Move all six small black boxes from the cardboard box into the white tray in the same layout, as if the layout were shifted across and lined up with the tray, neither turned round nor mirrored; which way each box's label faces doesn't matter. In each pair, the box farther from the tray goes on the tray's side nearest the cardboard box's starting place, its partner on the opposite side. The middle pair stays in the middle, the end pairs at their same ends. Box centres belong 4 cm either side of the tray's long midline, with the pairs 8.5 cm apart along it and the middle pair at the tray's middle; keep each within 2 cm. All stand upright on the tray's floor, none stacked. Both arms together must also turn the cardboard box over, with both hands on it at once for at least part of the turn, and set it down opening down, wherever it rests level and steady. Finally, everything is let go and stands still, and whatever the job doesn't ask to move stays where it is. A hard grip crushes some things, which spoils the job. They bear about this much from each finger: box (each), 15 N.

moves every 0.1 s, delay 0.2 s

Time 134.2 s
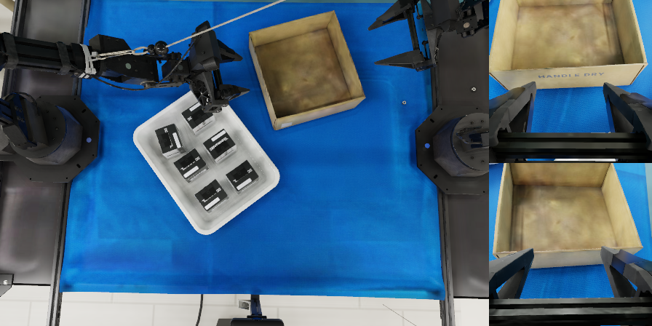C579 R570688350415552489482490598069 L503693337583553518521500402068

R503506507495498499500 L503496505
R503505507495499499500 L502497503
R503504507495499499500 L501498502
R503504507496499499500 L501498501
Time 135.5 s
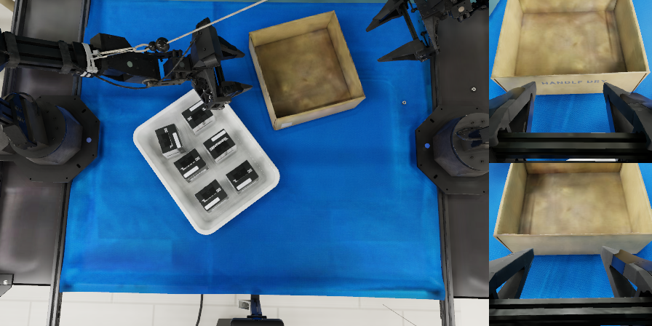C579 R572693353418553477475502597069 L504691338584551519522500402068

R500498501
hold
hold
R492511501 L506512499500499500500
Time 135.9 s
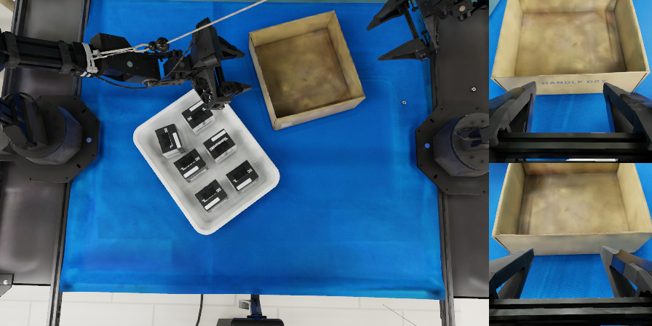C579 R572693354418552478476502597069 L504691338584551519522500402068

R484523502501499500500 L511525498499498501500
R480532500 L514531497499497500500
R480533497500496500500 L514530496
R485530496 L512526497
R488527495 L511522498
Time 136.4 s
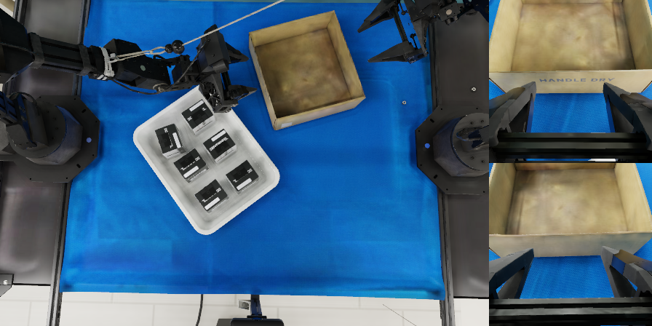C579 R567700355417552479475501597069 L507701339583552522525500403068

R490522494 L510517498
R490519492 L510513497
R491513490 L509506497
R491508488 L509501497
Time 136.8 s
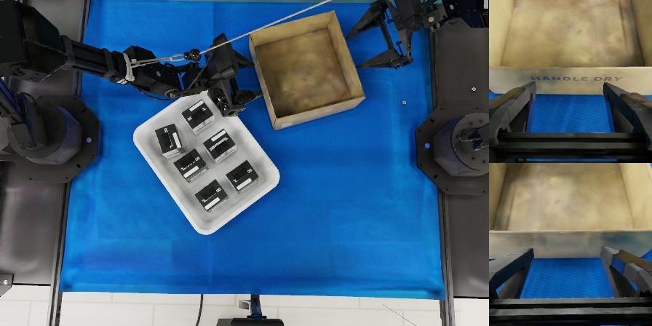C579 R563708355417552479475500597069 L511708340583552522526499404068

R493505488 L508497497
R495504488 L506497496
R495492490500499502500 L503485500503501498500
R496481493501499504500 L501474504505502496500
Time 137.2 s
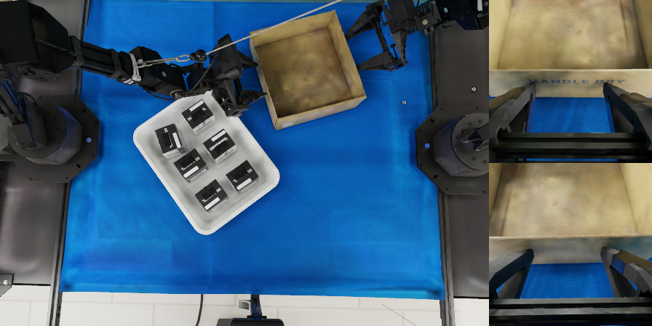C579 R562708355417552480476500597069 L512709340582552522526499404068

R495473495507500508500 L500465508512503494500
R495470497512501511500 L500459510518505493500
R494473496515501512500 L499462509521505493500
R494476495516500513500 L500466506521505493500
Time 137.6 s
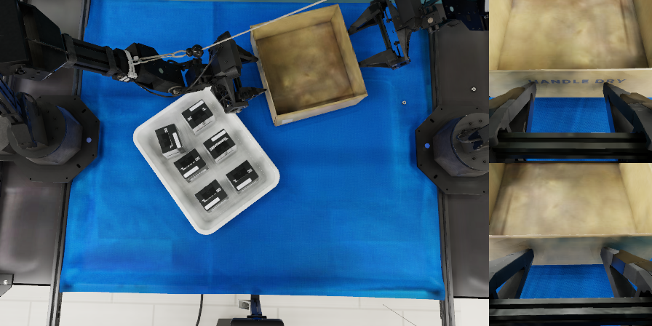C579 R562700356413547487478486597069 L512701343585546526522514403068

R493479494516499512500 L500469504521505492500
R493480493516498512500 L500471502521506493500
R493481492516498512500 L500473501521507493500
R493482492516497512500 L500474500521507493500
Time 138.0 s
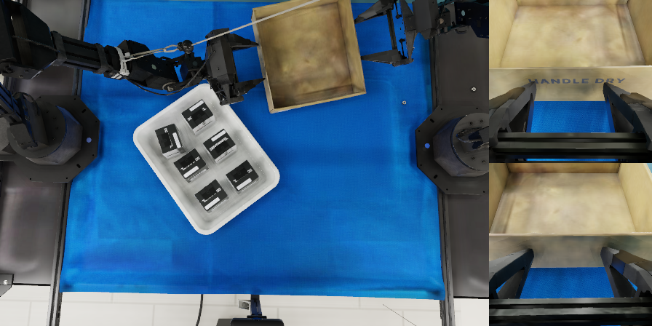C579 R562694357408538497482466592069 L511695346588536530517534408068

R493484491516496511500 L501479498521508493500
R493485491516496511500 L501484497520508494500
R493488489516495510500 L501487496520509495500
R492490488516494510500 L500489496520509496500
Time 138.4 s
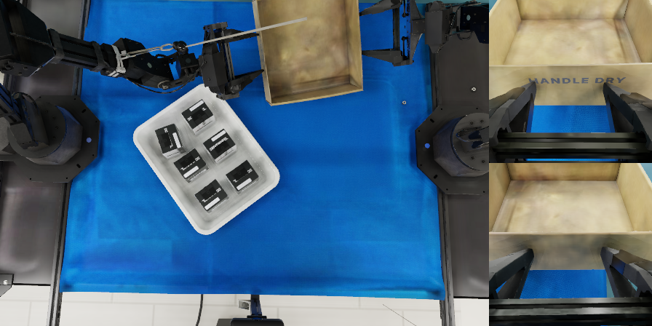C579 R562689358404527503487443581069 L511689348593522530513556418068

R492492488516494510500 L501489494520510496500
R493493488516493509500 L502489493520510497500
R493494488516493508500 L502490493520511497500
R493494488516492508500 L503490492519511498500
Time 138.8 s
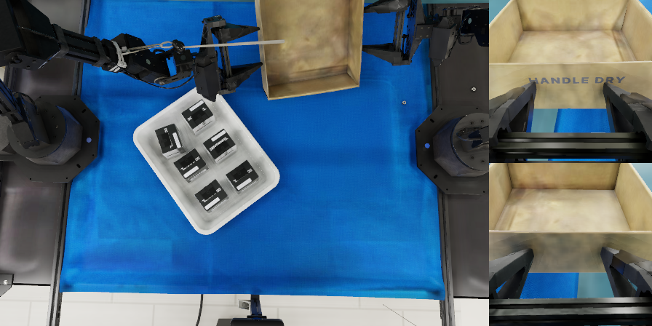C579 R562685358401516505491424565069 L511685350596511525509575434068

R493497488509494505500 L504494492512508498500
R494500490502495503500 L504496491505505499500
R494502491499496501500 L505497491501504499500
R494502491499496501500 L505497491500503499500
